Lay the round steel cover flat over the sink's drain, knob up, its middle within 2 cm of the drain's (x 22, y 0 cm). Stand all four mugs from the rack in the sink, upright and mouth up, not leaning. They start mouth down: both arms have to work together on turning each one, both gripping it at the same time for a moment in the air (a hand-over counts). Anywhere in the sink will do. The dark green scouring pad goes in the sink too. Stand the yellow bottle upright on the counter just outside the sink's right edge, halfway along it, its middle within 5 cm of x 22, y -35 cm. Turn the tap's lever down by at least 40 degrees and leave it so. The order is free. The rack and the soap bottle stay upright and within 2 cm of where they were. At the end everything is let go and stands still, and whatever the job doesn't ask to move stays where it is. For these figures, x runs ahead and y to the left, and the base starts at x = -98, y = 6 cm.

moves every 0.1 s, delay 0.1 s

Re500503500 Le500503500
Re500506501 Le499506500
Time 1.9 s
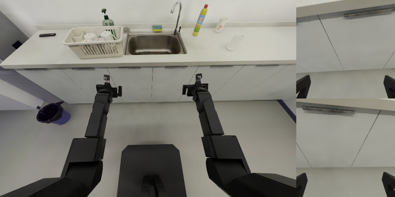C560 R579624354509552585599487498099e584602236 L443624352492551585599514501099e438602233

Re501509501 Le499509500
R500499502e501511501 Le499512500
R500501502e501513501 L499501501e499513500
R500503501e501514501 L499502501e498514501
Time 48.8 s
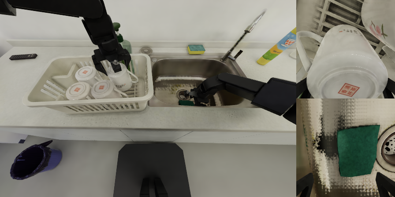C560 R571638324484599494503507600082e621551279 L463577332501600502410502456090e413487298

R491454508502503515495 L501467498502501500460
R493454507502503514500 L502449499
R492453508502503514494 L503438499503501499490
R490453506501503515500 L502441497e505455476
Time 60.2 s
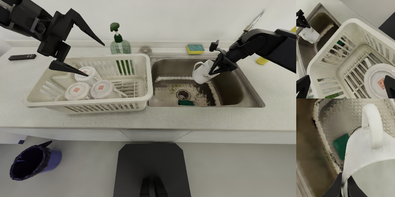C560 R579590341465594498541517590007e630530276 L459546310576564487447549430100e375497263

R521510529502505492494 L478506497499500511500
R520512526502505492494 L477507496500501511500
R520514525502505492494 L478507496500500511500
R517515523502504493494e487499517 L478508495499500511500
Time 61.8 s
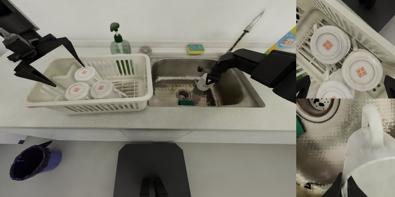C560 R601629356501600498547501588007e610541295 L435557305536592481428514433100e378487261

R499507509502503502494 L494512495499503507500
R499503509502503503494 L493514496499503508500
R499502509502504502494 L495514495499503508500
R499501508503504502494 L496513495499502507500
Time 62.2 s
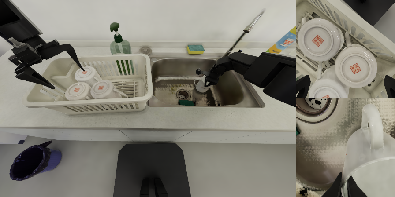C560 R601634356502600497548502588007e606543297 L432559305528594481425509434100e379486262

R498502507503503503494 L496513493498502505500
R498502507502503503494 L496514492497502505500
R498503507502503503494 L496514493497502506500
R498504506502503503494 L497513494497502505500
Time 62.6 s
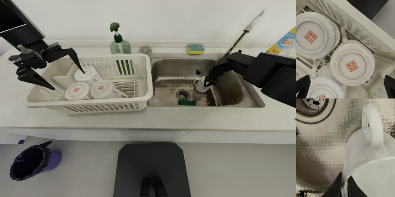C560 R601635356502600498548501588007e605543297 L431562305522596482425505434100e380486263

R498503504501503503494 L499510494498502503500
R498503503501503502494 L498508494498502503500
R498503503501502502494 L499507494498502502500
R498503502501502502494 L499507495498502502500
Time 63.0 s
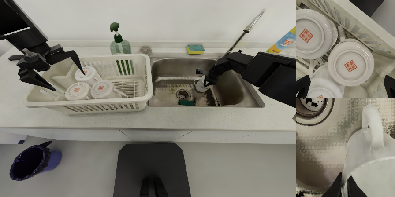C560 R601635357502600498548501588007e603543298 L430563305520596482424503435100e380486265

R498503502501503502494 L499507494498501502500
R497503502501503503494 L499507495498501502500
R497503502501503503494 L500505496
R498503501501503502494 L500503498
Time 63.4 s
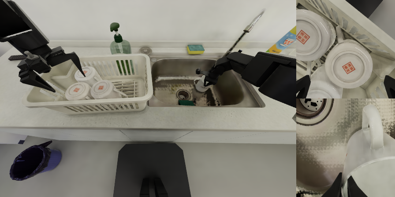C560 R601635357502600499548500588007e603543298 L430564304519596480424502435100e380486265

R498503501501502502494 L500502499
R497503500500502503494
R498503500500502503494
R498503500
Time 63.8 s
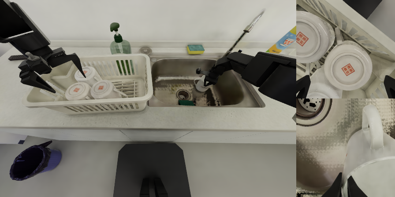C560 R601635358501600499549500587007e603543298 L430565303518596479423501436100e380486265

R497503500e502505497
R497503500
R497503500
R497503500
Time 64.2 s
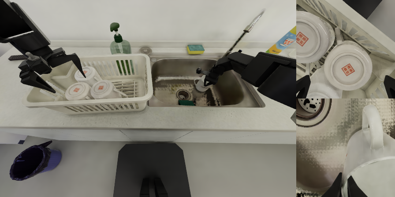C560 R601635358501600499550500587007e603544298 L430565303518596479423501436100e380486265

R498503499
R497503499500500500534 L499514499500497501500
R498503499500500500534 L498527499501494501500
R498502500500500501527 L498533499499495499500
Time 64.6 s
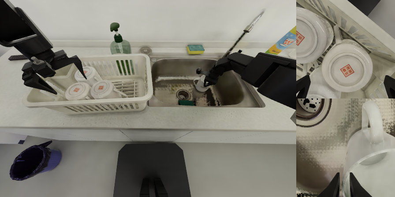C560 R602637357501600499550501586023e603544298 L430569302516597480424499435100e380488266

R498494506502500501507 L498530503500497498500
R497479506 L495523504501497499500
R498464503 L495518502
R498464504503500502500 L495511503
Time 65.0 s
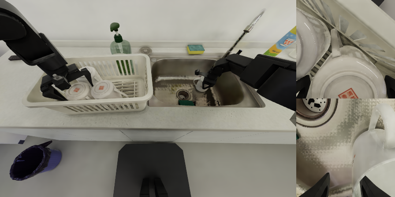C560 R599635356501600497550502587039e605544296 L432579302518596479425500434100e380493270

R498467499503500506500 L494507502
R489469493502499511500 L493506502
R485468490503498514500 L493505502500497501460
R485469487503498515500 L493505501500497501460
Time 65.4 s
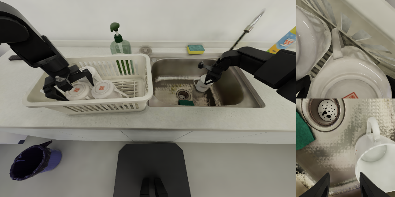C560 R595621355490599500549505587039e614540291 L432580302519596479425500434095e380494270

R484471485502498515500 L493493504502497501460
R482474483502498515500 L491483506504498501460
R482476483502499514500 L491463506504498501460
R483475482502499515500 L494446506505498500490
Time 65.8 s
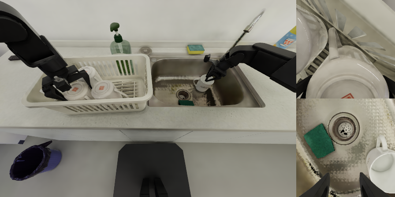C560 R587609350468595502546514588039e622538283 L430578301516596479426498433090e380493269

R485477484502498513505e514502481 L497445505505499499490
R489481486501499510505e511503483 L500451502504499498490
R488483488501500510500 L500458501504500499490
R486479486501499512500 L506451501503500497490
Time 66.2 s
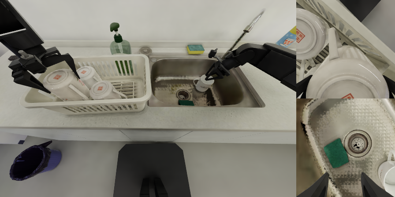C560 R581601345452588503541520589043e627537277 L428561301516596479427497432090e380485263

R485475484502499514500 L510445500501500497490e510466485
R485474483502499514500 L519458506502499490490e508474489
R483474481501499515500 L525474512502499485490
R483474482502498515500 L529489511498496480490
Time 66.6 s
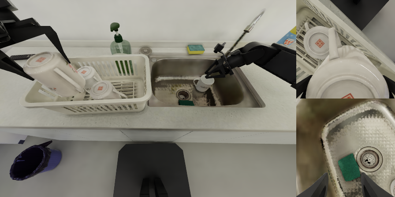C560 R573590340435576503535526590043e631536272 L434545300525594478427504432090e382477259

R483474482502498515500 L532492514499495480490
R483474483502499514504 L533492516500495480490
R482474482501499514500 L533491516499495480490
R481474482501499515500 L533491515499496480490
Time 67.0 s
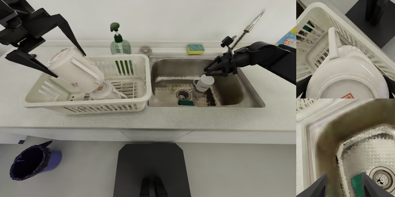C560 R565579334420559503527531591045e634536267 L447544304552582476434521428090e382480262

R481475483502499515500 L534491515499496480490
R481475482501498515500 L535491514499497480490
R481475482501498514500 L535491514499497481490
R479475484502499513500 L534490512498497481490
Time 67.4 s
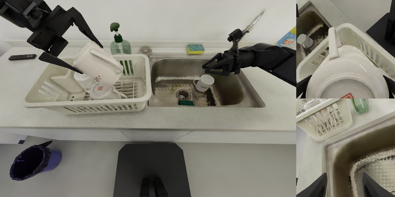C560 R556569328408540503518535592046e635537264 L461543308574564477446536424090e382485267

R478474483501499513500 L532490512499498483490e503518515
R484481486501499509500 L522491510499498487490e501515511
R484482486501499508500 L523491511500498486490
R482479486501499509500 L527487512500497484490
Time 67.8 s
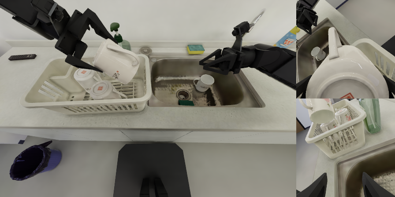C560 R548560324403524503511536593046e636538262 L472543311586547478456543421090e383491272

R483481485501498508500 L524490508499499487490
R481480486501498509500e499510497 L523491507499499487490
R477478486501499511500e497513499 L527488511500497483490
R478480487501498510500 L524489508500499486490
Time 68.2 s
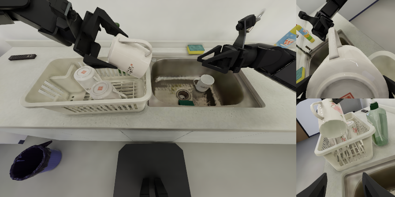C560 R542552320401513503508535593046e636539261 L481541314594529481468549419090e385495277

R475481485501497509500 L524491506499500487490
R477481488501499510500 L525487509499498485490
R478482485501498509500 L523488508499498486490e507521513
R486491489501498504500 L514491505500500492490e504515508
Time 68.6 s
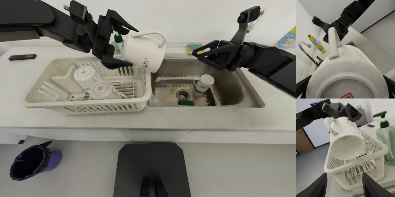C560 R533543316400499502502535594046e634543262 L491540316598512482479552417090e388501283

R490493491501498503500 L511489507501499492490
R490493494501499504500 L511486509502498491490
R488492493501499504500 L512487507501499491490
R490494493501499503500 L511491505500500493490
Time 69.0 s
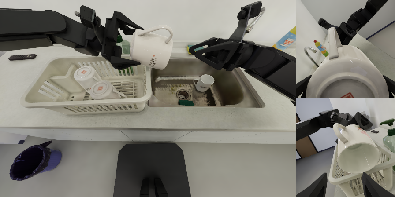C560 R529540313400493501498535594046e633545264 L495540318599503483484553417090e389507286

R493495494501499503500 L509489506500499494490
R494497496 L508488506501499494490
R493498496500499502500 L507488505501499494490
R493496495501499502500 L507489505501499494490
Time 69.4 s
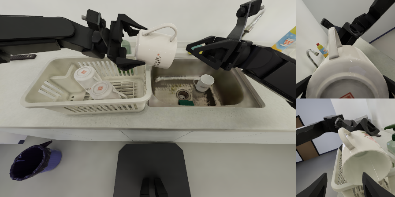C560 R526537312401489500496534594046e632546265 L498540318599497484488552416090e391509288

R493496495501500502500 L507489505501499494490
R496498496 L505489505501500496490
R498501496 L503489504501500497490
R499502498 L501488505502499497490
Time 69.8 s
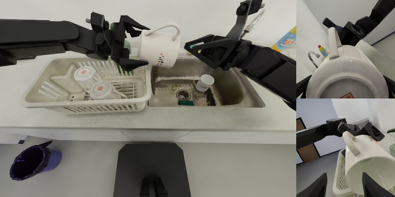C560 R525536311401486500496534594046e631547265 L500540319599494484490552415090e392511289

R499502498 L501488504502499497490
L501488504502500497490
R499501499 L501489503
L501492503
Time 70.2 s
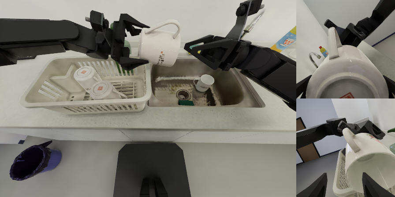C560 R524536311401487500496534594046e631547265 L500539319598493484490553416090e392511289

L501495502
L501496501
L500497501
L500498501
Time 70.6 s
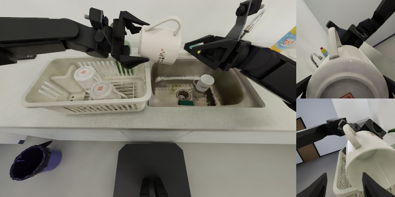C560 R524536311401487500495533594046e631547265 L500538320598492484491553416090e392511289

hold
hold
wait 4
R492503500
R485505500500501499500
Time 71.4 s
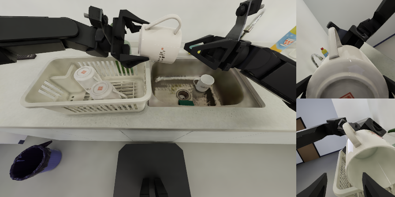C560 R524536311401487501496533594046e631548266 L500537320598492484491554416090e392510289

R481504497
R488503496
R491502498
R491502499
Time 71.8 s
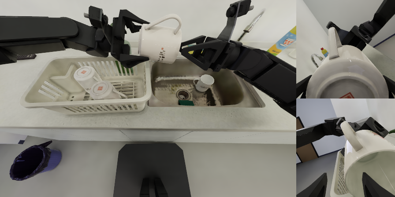C560 R519536311401487502497533594046e628551268 L500537320598492484491554416090e392510289

R490501498
R490501497
R491501499
R491499499
